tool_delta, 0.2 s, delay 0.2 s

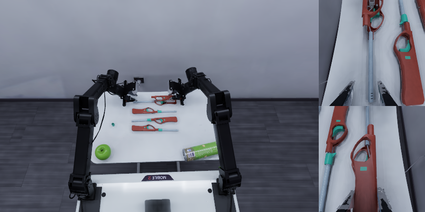R 62 940 602, -72 70 0, -3 -2 100, 29. L -150 948 601, 70 71 4, 4 2 -100, 28. Camera 996, -1 87 50, 100 1 0

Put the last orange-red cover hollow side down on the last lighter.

R500495501502500502486 L498505502498500498499
